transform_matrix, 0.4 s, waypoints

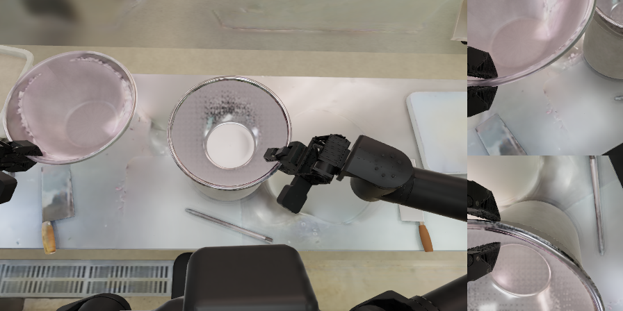R 382 -111 282, 25 30 -92, 44 81 39, 30. L 353 470 398, 37 -16 -92, -81 44 -40, 4. Camera 130 21 1055, 33 -2 -94, 1 -100 3
right matrix: -0.863 0.436 0.255 0.382 0.499 0.812 0.302 -0.111 -0.075 0.388 -0.919 0.282; gripper: 0.030
left matrix: -0.467 -0.805 0.366 0.353 -0.884 0.439 -0.161 0.470 -0.031 -0.398 -0.917 0.398; gripper: 0.004

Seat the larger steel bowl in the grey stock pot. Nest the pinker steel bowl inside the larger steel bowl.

right matrix: -0.859 0.452 0.242 0.372 0.508 0.810 0.293 -0.124 -0.064 0.375 -0.925 0.306; gripper: 0.040
left matrix: -0.466 -0.806 0.365 0.353 -0.884 0.439 -0.161 0.470 -0.031 -0.398 -0.917 0.399; gripper: 0.000
